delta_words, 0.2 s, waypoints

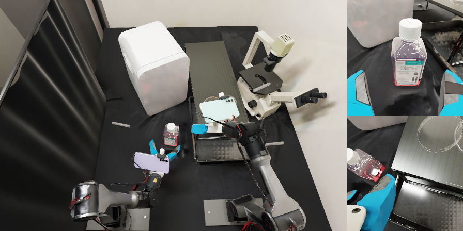R 115 807 418, -34 80 50, 94 23 26, 61. L -45 942 392, 22 38 90, 97 -2 -23, 124. Camera 1052, -1 86 51, 100 1 0

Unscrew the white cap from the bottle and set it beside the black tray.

R left 9 down 2 near 12 tipnear 3 ccw 1 tipleft 1 L right 6 down 5 away 5 tipnear 1 ccw 2 tipleft 1 close 1
